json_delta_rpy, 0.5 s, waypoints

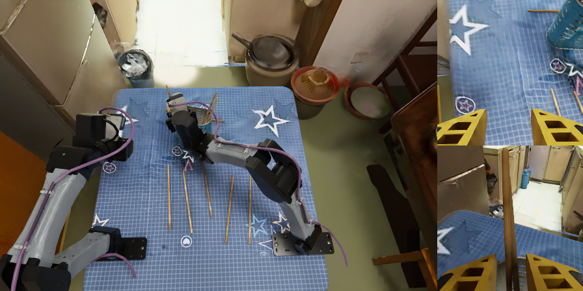R 448 112 174, 91 35 -22, 37 -93 5, 19. L 284 267 208, 60 -9 -80, -15 -99 0, 33. Camera -110 -19 920, 47 -2 -88, -3 -100 1

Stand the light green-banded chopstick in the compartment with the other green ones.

{"right": {"position": {"x": -2.9, "y": -0.5, "z": 11.5}, "rotation": {"roll": 0.9, "pitch": 0.0, "yaw": 0.3}}, "left": {"position": {"x": -0.3, "y": -0.1, "z": 0.3}, "rotation": {"roll": -0.2, "pitch": 0.0, "yaw": 0.0}}}
